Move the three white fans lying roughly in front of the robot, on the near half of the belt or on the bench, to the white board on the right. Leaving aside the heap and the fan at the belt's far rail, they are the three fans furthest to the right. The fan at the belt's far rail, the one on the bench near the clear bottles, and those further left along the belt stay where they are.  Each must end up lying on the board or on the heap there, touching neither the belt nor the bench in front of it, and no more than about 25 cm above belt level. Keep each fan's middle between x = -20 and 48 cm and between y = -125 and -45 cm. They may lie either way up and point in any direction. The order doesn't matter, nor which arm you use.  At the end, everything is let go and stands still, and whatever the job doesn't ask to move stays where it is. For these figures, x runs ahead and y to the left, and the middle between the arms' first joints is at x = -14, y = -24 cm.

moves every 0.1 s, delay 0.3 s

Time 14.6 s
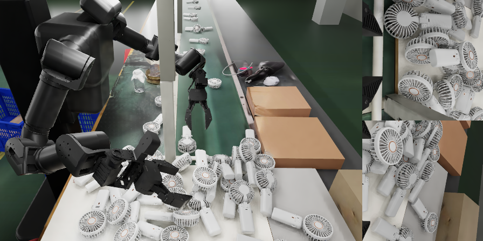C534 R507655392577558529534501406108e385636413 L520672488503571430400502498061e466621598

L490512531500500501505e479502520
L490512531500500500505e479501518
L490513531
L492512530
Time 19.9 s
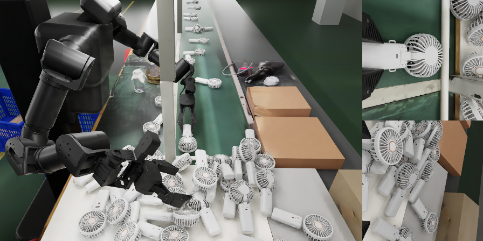C534 R507655392577558529534501406108e385636413 L509695519500572431400500500038e448622615

L517473479500495500490
L517473477500495499490
L517475475499494499490
L516477474499494499490
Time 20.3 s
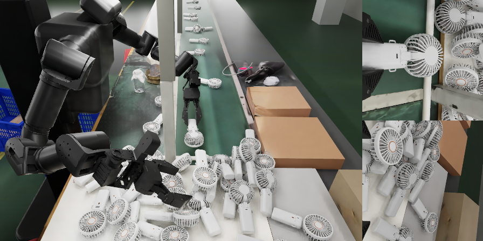C534 R507655392577558529534501406108e385636413 L515684514503572431400500495038e452620614

L515479472500495499490
L515480471500495499490
L515482470499495499490e514509474
L514485470499496500490e513509472
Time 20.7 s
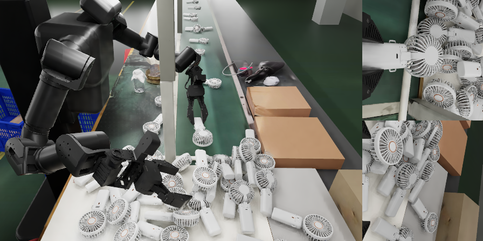C534 R507655392577558529534501406108e385636413 L522676504509572431401500486038e458621608

L513489468499496500490
L514491469500496500490
L513492468
L512494467500498499490
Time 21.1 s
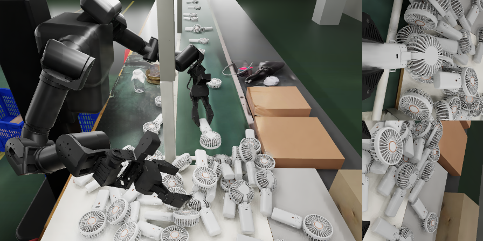C534 R507655392577558529534501406108e385636413 L527670492514572432402500480038e463624598

L511497467
L509499467
L511499467501499500490
L511500467
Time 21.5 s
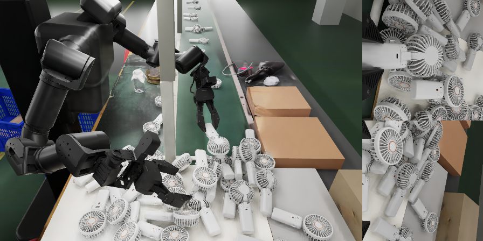C534 R507655392577558529534501406108e385636413 L532667478517572432403501477038e469625585

L510500467500499500490
L510502468
L506501481
L506502484
